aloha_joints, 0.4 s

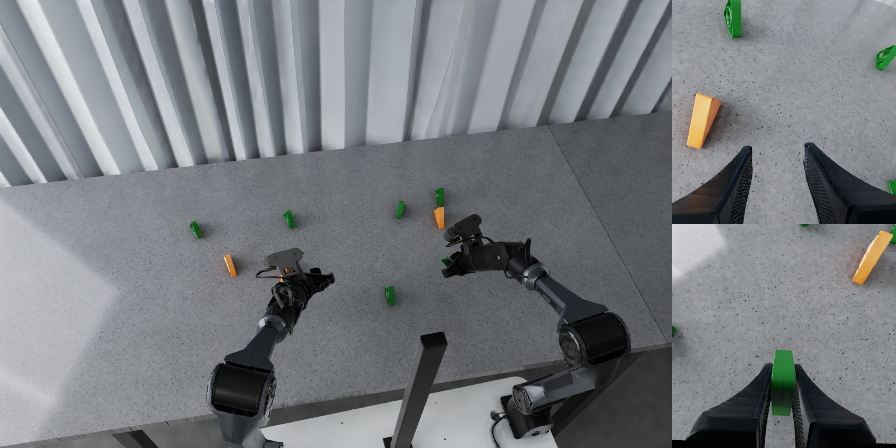R joints 7 82 -49 18 32 -28, 340 -219 80, 52 25 -81, 37 -93 -5, 13. L joints -24 90 -45 14 2 -40, 374 125 78, 71 -29 -65, -12 -95 30, 39. Camera -319 202 1206, 59 -12 -80, -21 -98 0
[-0.425, 1.572, -0.791, 0.245, 0.029, -0.705, 0.39, 0.122, 1.428, -0.856, 0.311, 0.550, -0.485, 0.13]

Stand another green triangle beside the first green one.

[-0.293, 1.594, -0.666, -0.134, -0.354, -0.264, 0.40, 0.367, 1.391, -0.823, -0.149, 0.497, 0.191, 0.00]
